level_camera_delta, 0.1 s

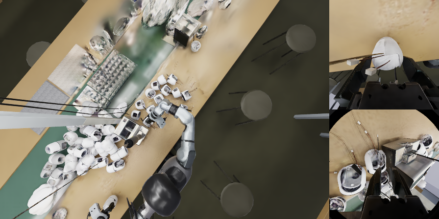R -100 894 -6, -40 83 -37, -55 -55 -63, 18. L -350 888 -548, -3 100 2, 74 1 67, 67. Camera 997, 0 100 8, 100 0 0

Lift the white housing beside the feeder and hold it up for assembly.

R500500500500501500499 L502502499500500499459
